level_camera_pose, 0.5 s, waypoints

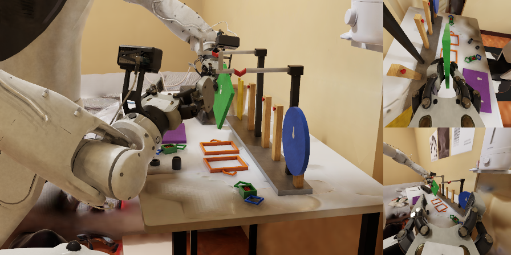R -8 169 824, 46 -37 81, 87 -1 -50, 100. L 83 289 1355, 13 44 -89, -96 -15 -22, 11. Camera 445, 0 29 96, 100 0 0
R498542456546463581587499450100 L521572589513544411404485478011

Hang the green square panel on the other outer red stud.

L531570598512562422402498483000
